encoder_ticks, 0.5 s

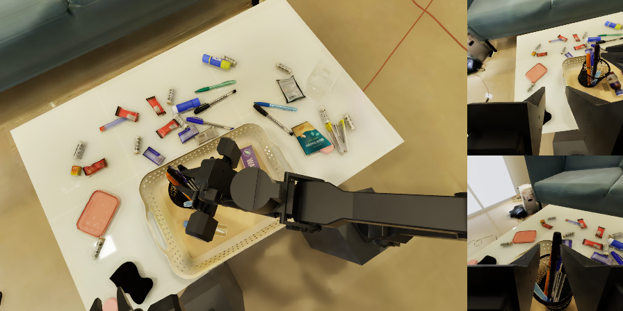R joints 51 84 45 18 5 12, 291 104 169, 65 66 -37, 66 -74 -16, 26. L joints 26 39 66 -74 16 28, 170 261 267, 71 5 -70, -8 -99 -14, 26. Camera 178 60 651, 22 -13 -97, -50 -86 0
2626,3007,2557,2250,2105,2181,26,2348,2495,2803,1209,2229,2362,26

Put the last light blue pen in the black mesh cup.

2420,3054,2989,1480,1968,1940,27,2348,2495,2803,1209,2229,2362,26
